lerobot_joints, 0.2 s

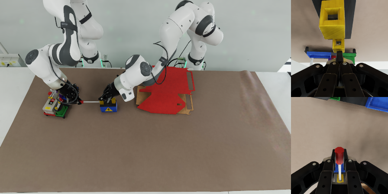R joints -12 -4 7 -134 23 127 71, 490 -380 85, -1 30 -95, -100 -1 1, 17. L joints -42 36 -14 -87 -44 148 -102, 487 -256 107, -3 -70 -71, 100 -5 1, 0. Camera 1059 -56 891, -60 5 -80, 3 100 4
{"right_j1.pos": -11.7, "right_j2.pos": -3.6, "right_j3.pos": 7.0, "right_j4.pos": -133.8, "right_j5.pos": 23.0, "right_j6.pos": 126.6, "right_j7.pos": 70.9, "right_grip.pos": 19, "left_j1.pos": -42.4, "left_j2.pos": 35.7, "left_j3.pos": -14.2, "left_j4.pos": -87.3, "left_j5.pos": -44.4, "left_j6.pos": 148.2, "left_j7.pos": -101.7, "left_grip.pos": 0}

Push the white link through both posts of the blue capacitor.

{"right_j1.pos": -10.5, "right_j2.pos": -4.2, "right_j3.pos": 8.3, "right_j4.pos": -134.8, "right_j5.pos": 23.9, "right_j6.pos": 127.7, "right_j7.pos": 72.7, "right_grip.pos": 0, "left_j1.pos": -41.8, "left_j2.pos": 36.3, "left_j3.pos": -14.8, "left_j4.pos": -88.1, "left_j5.pos": -45.5, "left_j6.pos": 149.1, "left_j7.pos": -100.1, "left_grip.pos": 0}
